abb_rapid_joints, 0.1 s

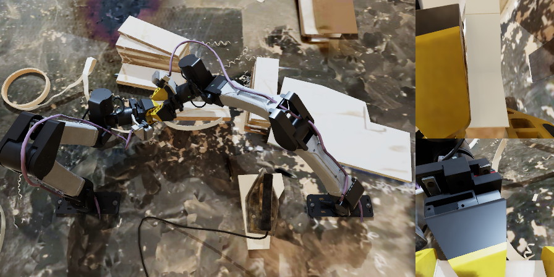R joints 53 147 123 -6 -49 0, 291 190 119, -26 91 -33, 92 12 -37, 80. L joints -16 91 23 45 51 89, 284 182 102, 33 -91 -24, -39 10 -92, 16. Camera -179 6 962, 39 1 -92, 1 -100 -1
T_ROB_R: MoveAbsJ [52.8,147.1,123.0,-6.4,-48.9,-0.5], vmax, fine, tool0;
T_ROB_R: g_MoveTo 80.2;
T_ROB_L: MoveAbsJ [-16.4,90.9,22.6,45.0,51.5,89.3], vmax, fine, tool0;
T_ROB_L: g_MoveTo 16.4;

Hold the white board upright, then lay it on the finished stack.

T_ROB_R: g_MoveTo 93.3;
T_ROB_L: MoveAbsJ [-16.3,90.6,22.5,45.8,51.6,89.0], vmax, fine, tool0;
T_ROB_L: g_MoveTo 0.0;
